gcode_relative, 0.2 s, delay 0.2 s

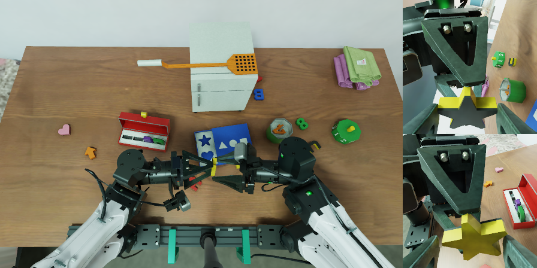R 176 -18 233, 9 97 -22, 97 -14 -21, 49. L 175 11 234, 7 -100 -4, -21 3 -98, 46. Camera 67 33 794, 34 -1 -94, 0 -100 1

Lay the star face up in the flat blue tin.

T1 G91 G1 X0.0 Y0.0 Z0.0 A0.0 B0.0 C0.0 S35.4
T2 G91 G1 X0.0 Y0.0 Z0.0 A0.0 B0.0 C0.0 S41.8
